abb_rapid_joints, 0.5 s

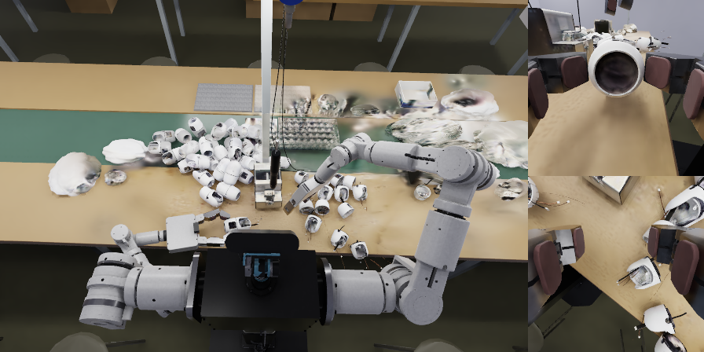R joints 35 75 123 91 -39 40 -1, 432 -150 166, 10 20 -97, 60 -80 -10, 91. L joints -86 -104 55 -107 -77 115 85, 364 132 79, 23 -97 -9, -97 -23 0, 46. Camera -190 8 1415, 52 -1 -85, 2 -100 2
T_ROB_R: MoveAbsJ [35.0,75.3,122.9,91.4,-38.8,39.6,-0.9], vmax, fine, tool0;
T_ROB_R: g_MoveTo 91.2;
T_ROB_L: MoveAbsJ [-86.4,-104.4,55.2,-106.8,-76.7,114.7,84.7], vmax, fine, tool0;
T_ROB_L: g_MoveTo 46.4;

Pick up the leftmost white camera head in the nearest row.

T_ROB_R: MoveAbsJ [28.6,86.3,114.2,70.6,-28.2,53.0,17.3], vmax, fine, tool0;
T_ROB_R: g_MoveTo 91.0;
T_ROB_L: MoveAbsJ [-85.7,-101.1,58.9,-100.9,-77.5,109.8,88.2], vmax, fine, tool0;
T_ROB_L: g_MoveTo 31.2;
